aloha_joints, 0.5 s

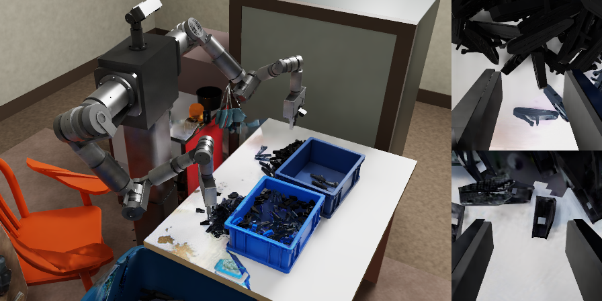R joints 115 -105 -104 -98 -8 126 -18, 311 -135 74, -1 1 -100, 53 -85 -2, 33. L joints -127 -74 122 -102 -37 122 -34, 507 394 183, 1 0 -100, -13 -99 0, 28. Camera 874 -1473 1332, -28 78 -56, 94 34 0
[-2.218, -1.290, 2.137, -1.779, -0.643, 2.137, -0.601, 0.35, 2.003, -1.839, -1.813, -1.719, -0.146, 2.202, -0.308, 0.42]

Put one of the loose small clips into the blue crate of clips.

[-2.218, -1.289, 2.136, -1.779, -0.645, 2.137, -0.601, 0.37, 1.996, -1.806, -1.828, -1.712, -0.117, 2.178, -0.278, 0.40]
